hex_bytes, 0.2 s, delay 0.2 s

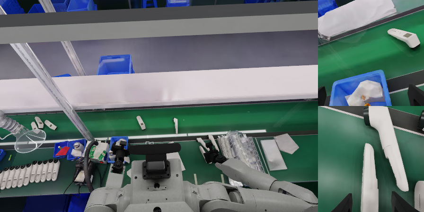R 331 1330 482, -21 79 58, 94 -1 35, 43. L -289 1220 523, -3 37 93, 95 30 -9, 90. Camera 1400, -2 82 57, 100 2 0

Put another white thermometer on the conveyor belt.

79E7F68C580080080083D80080080080080080001D
